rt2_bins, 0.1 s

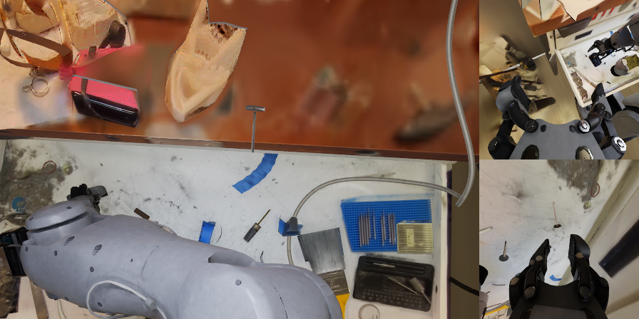R 396 152 62, 28 23 -93, 88 34 35, 36. L 252 442 358, 74 -31 -60, -38 -92 0, 121. Camera 305 -179 998, 20 11 -97, 9 -99 -9

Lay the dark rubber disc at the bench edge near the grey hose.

0 128 129 127 128 129 129 178 128 128 128 128 128 128 0
